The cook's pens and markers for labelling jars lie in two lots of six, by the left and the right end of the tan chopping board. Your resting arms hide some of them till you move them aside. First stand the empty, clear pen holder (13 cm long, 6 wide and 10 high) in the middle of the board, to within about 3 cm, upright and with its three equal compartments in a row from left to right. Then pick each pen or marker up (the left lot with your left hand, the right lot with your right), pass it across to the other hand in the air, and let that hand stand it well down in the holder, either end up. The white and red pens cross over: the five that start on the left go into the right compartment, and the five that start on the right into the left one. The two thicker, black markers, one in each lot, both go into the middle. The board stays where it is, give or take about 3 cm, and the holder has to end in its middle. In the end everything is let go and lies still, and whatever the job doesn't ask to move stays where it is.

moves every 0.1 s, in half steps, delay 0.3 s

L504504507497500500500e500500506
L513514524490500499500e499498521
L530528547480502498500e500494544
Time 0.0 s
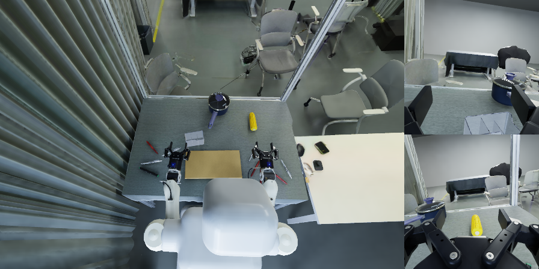C562 R587759372504495600599512497089e574758252 L460754371512487598402512513089e457760252

L546540565470502497500e499490565
L556546575463502498500e499484582
L562548578458504501500e500474593
L560548573451502503500e500466602
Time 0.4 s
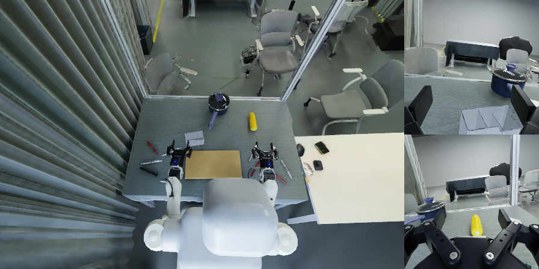C562 R587759372504495600599512497088e574758252 L464760378512498599402515512089e457759257

L553544564448500506500e501456606
L541536550449498510500e501446603
L524528536448494514500e503440599
L505516524451490514500e502434590
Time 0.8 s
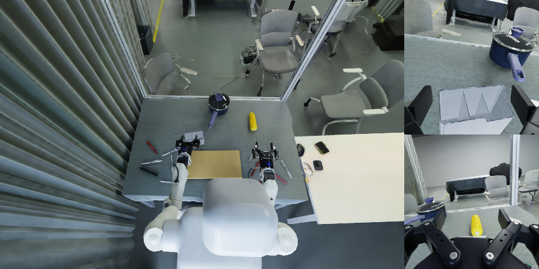C562 R587759372504495600599512497088e574758252 L475773392512534593402518506089e457753275

L488500516457486514500e502434579
L478490509462484514500e502436568
L476482505471484511500e501444554
L477480501479486508500e501458537
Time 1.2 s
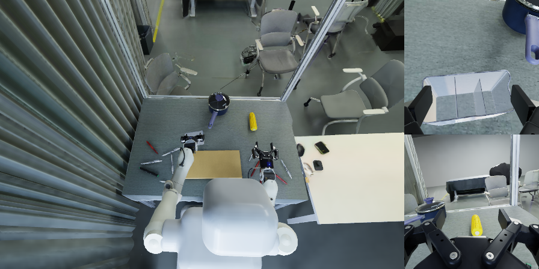C562 R587759372504495600599512497088e574758252 L479781397502568573401510494089e458742293

L484486502490490505500e499474521
L493494502e497490509
L496498502
hold
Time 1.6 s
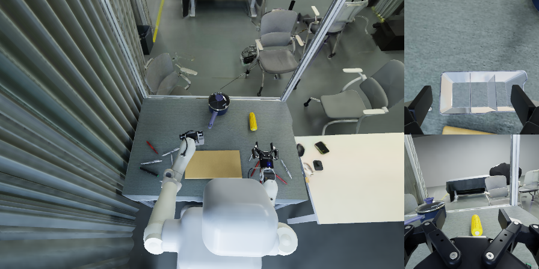C562 R587759372504495600599512497088e574758252 L475779397491581558402502482089e458732303

hold
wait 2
L499514501500500500460
L499528501500500500460
L503534497499500499460
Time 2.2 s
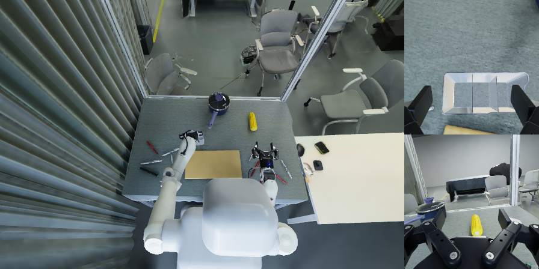C562 R587759372504495600599512497088e574758252 L474779398490581557402501481089e458731304

L503534497499500499473
L503536497499500499485
L503536497500500500495
L504528498
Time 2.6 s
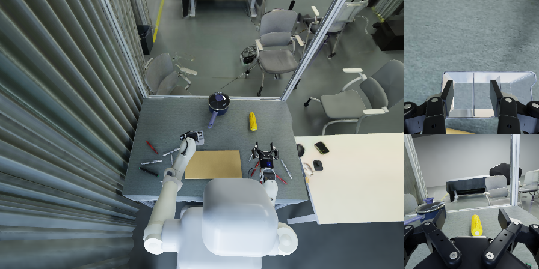C562 R587759372504495600599512497088e574758252 L474785398489581557402501481036e460731304

L504522498
L503510500499502499469
L503502500499502499469e495492506
L501498501500500500482
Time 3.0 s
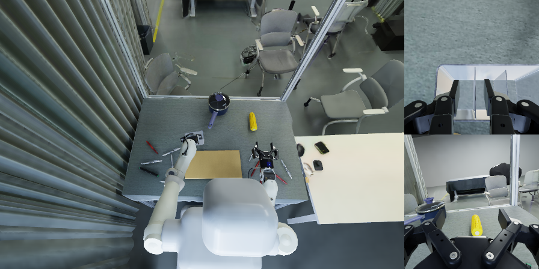C562 R587759372504495600599512497088e574758252 L474791398489581557402500481031e462731304

L497498503
L500482500
L501468501
L511458488501502499499
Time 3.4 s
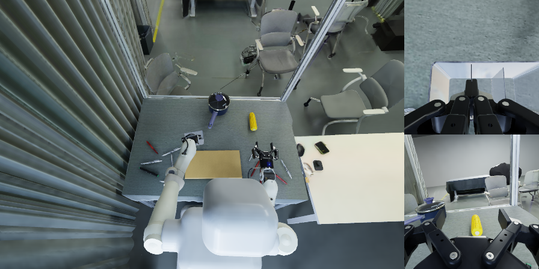C562 R587759372504495600599512497088e574758252 L474791398490582557402501481003e462730305

L520454473500506500499
L531468458500508500499e461522480
L537482452501506501499e470522480
L540494447501508501499
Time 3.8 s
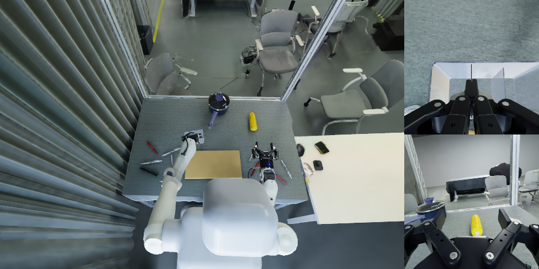C562 R587759372504495600599512497088e574758252 L476784396490582557402501482003e458732303

L542498446500508500499
L541502445499508499499
L544502445500508500499
L542506444500506500499e510532466
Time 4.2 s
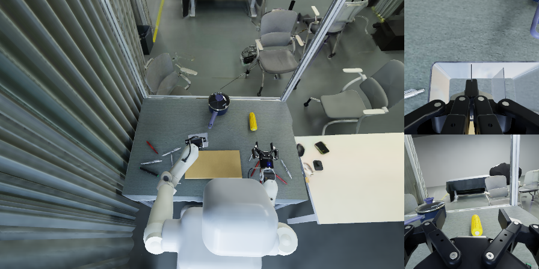C562 R587759372504495600599512497088e574758252 L483780386493581558401501487002e453737299

L544508442499508499499e517534464
L548510441497508497499
L545506444499508499499
L547506445499508499499
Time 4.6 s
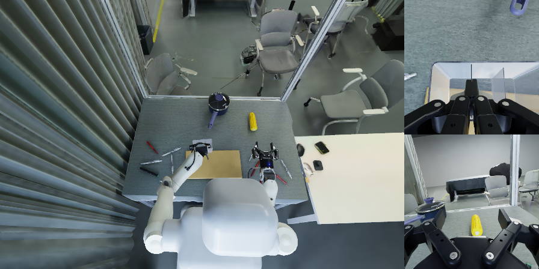C562 R587759372504495600599512497088e574758252 L491779376495581559400500491002e453741294

L542506449499506499499e526526464
L529506467e529524467
L526510470497504497499
L523508472500506500499
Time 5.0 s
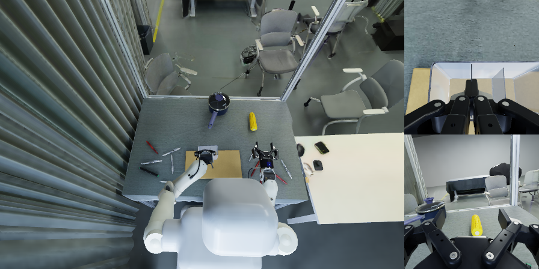C562 R587759372504495600599512497088e574758252 L499780365497581558400500495002e455746289

L523506475500506500499
L519508480499506499499e518514475
L516508483e518516473
L515512481497504497499
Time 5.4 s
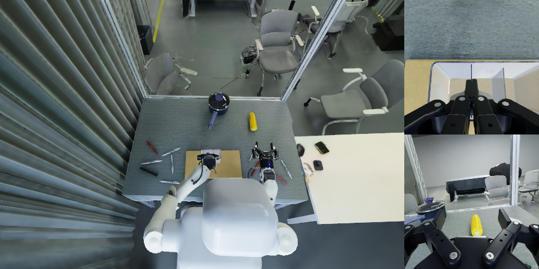C562 R587759372504495600599512497088e574758252 L504781359499581558400500498002e458749283

L512508487
L508510491
L508514494500504500499
L508518494
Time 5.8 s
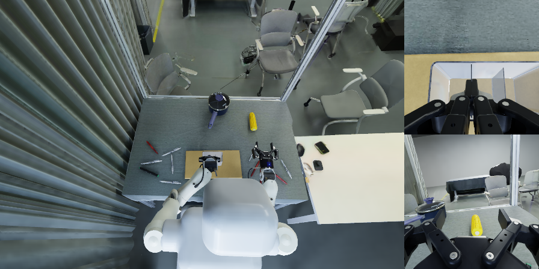C562 R587759372504495600599512497088e574758252 L505783357501582558400500501002e460751280

L505512494e507506487
L505506494e507506490
L504504496
L504502498
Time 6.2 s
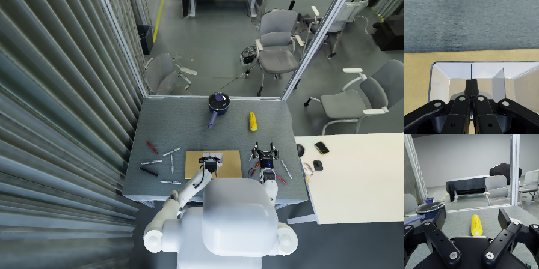C562 R587759372504495600599512497088e574758252 L506785357501581558400500502002e461752279

L504500498
hold
hold
R497514500493502502460 L503504500
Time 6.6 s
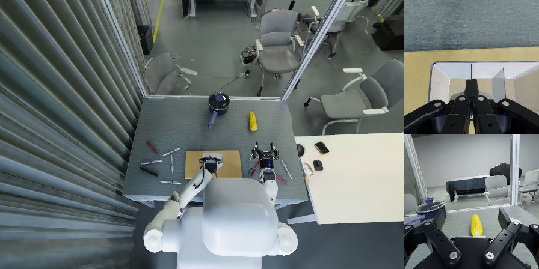C562 R587759372504495600599512497088e574758252 L506785356502582558400500502002e461752278

R494530500486504503460 L501510499
R494534500479506505460 L500512500
R493536499473506505476e504500498 L499510499
R492532500473506505488e509498503 L499504499500502500521
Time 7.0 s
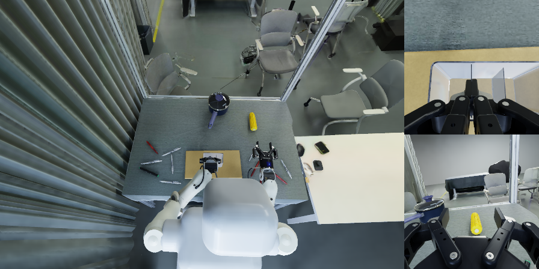C562 R587762372505500600599513495058e573758252 L507786356502581558400500502002e461752278

R492532500475506504500 L499502499500500500521
R493530502475508504500 L499486499500500500515
R492530503473506505500 L499470499
R492530503475506506500e510496518 L501448501501504496500
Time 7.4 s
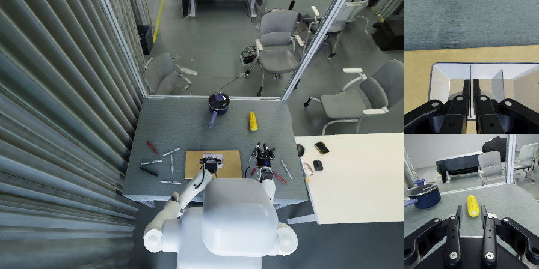C562 R586770372509518598598514488034e573758252 L507787356502581558400500503013e461752278

R493528502475508506500e515494519 L506438500503510491500
R493532502472506504500 L517438497504518484500
R492530503475506504500 L527442492504522479500
R494530503475506504500 L534448488505522477517
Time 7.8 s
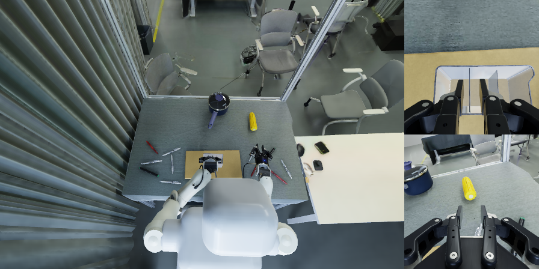C562 R585777372514538591597515479034e572757255 L508780356505582558400503506021e460752279

R493532502473506505500 L539454485505522480517
R492530503475508506500e509488537 L546464480505524480510e482496508
R492530503475508506500e514486538 L550466482504524479500e480494509
R496530504473506502500 L549470480505524480500
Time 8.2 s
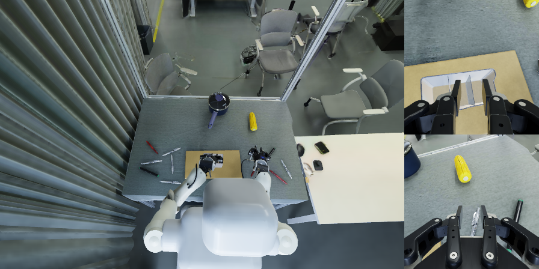C562 R584786371517559579595513471034e573756262 L516767353529577557405519524036e456751280

R496528504473506505500 L555472480505524480500
R494528503473508505500 L555478477504524479500
R494526503476508505500 L549480480504522479500e493498502
R493516504486504503500 L528490488501512487500e486494509
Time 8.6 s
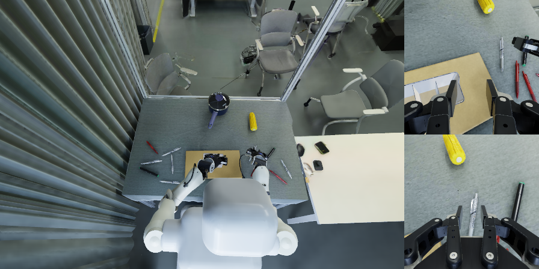C562 R583792371518573566593510464034e573754268 L526761349548570553413530540037e455751281

R496516504484504502500e509484531 L520494491501514490500
R494524500480504503500e509480537 L527492489502518486500
R502514504484502502500 L517494494503512489500
R500514503484504502500 L514498494501512487500
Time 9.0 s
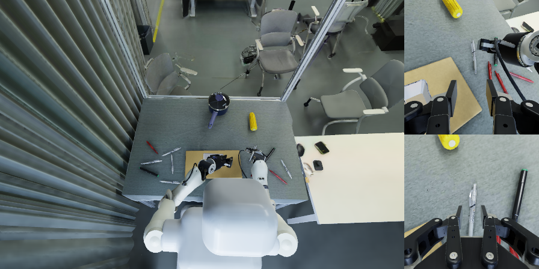C562 R582798371518583553590507458034e572751275 L535757345564561546425540552037e454751280

R499516501483506503500 L517496494501514487500e482494508
R496512504486504503500 L513500495501512490500e481492512
R497510503490502502500 L507498498503510494500
R499510501492502503500 L507500496500508494500
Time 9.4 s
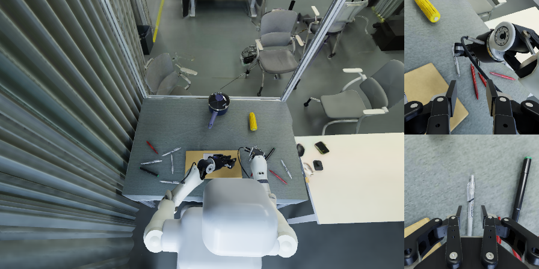C562 R582803370518589542589503455034e573747282 L540755343575553539435547560037e454751280

R497512500489504503500 L510498495501508493500
R499512501489504503500 L510498498501508493500
R499504504494502503500e508484518 L506500500500506494500e489494509
Re510492507 L501500501e489494509
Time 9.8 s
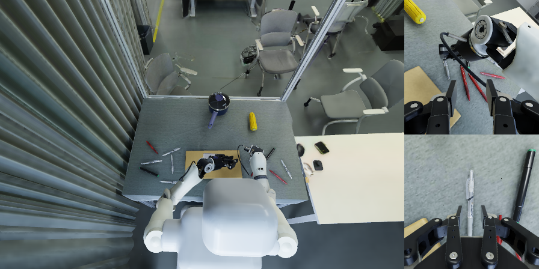C562 R582806370518593534588501453034e572744287 L543754342581548534443549566037e452750281

R506498503 L496502502
hold
hold
hold
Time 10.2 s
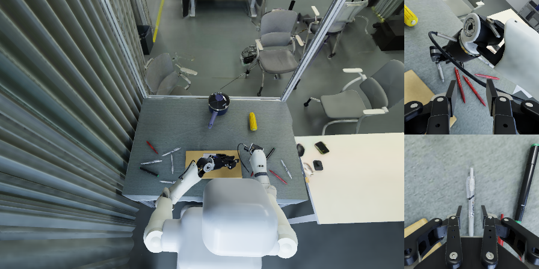C562 R581807370516594530587500451034e573741290 L544754342584545531447551568037e451749282

hold
R500506500
R500512500
R499512499
R499510499
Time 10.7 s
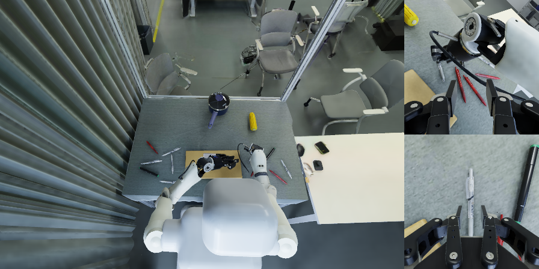C562 R582807370517594530587500451034e573741290 L544754342583546531447551568037e450749282

R499512499
R499512499
R497510500
R499508501
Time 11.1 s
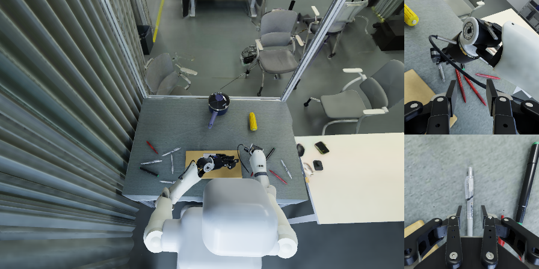C562 R582809370517594530587500451034e572741290 L544754342583546531447551568037e450749282

R499506501
R500506500
R497506500
R497508500
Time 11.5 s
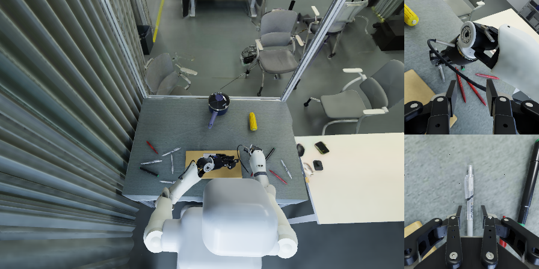C562 R582811370517594530587500451034e571740291 L544754342583546531447551568037e450749282

R499506501
R500506500
R500506500
R497506500e507496504
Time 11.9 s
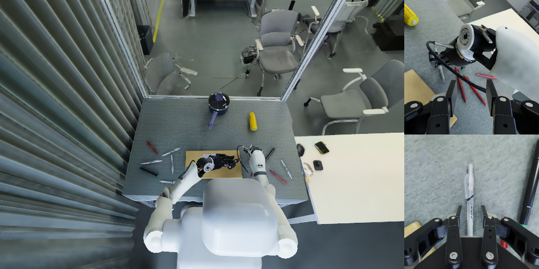C562 R582813370517594530587500451034e571740291 L544754342583546531447551568037e450749282

R500500500
R500500500500500500500
hold
hold
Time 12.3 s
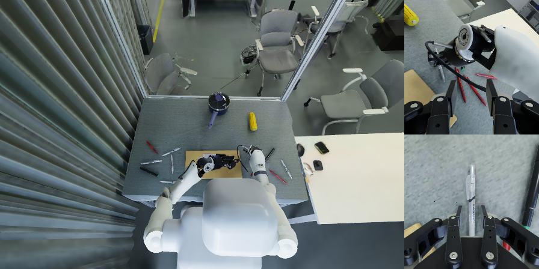C562 R581813371516594530587501451034e572739292 L544754342583546531447551568037e450749282

hold
R499500499500500500466
R499500499500500500466
R500502497499500499479
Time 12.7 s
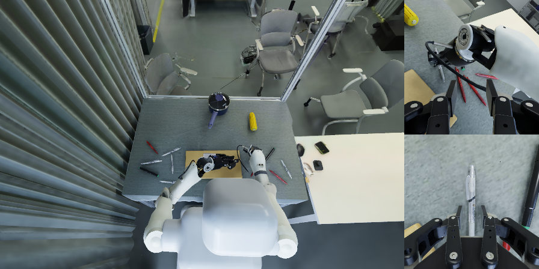C562 R581813371516594531587501451034e572739292 L544754342583546531447551568037e450749282

R500500497499500499491 L501500499
R500482500499498499491
R500464500500498500491
R500450497513488501491 Le489494509
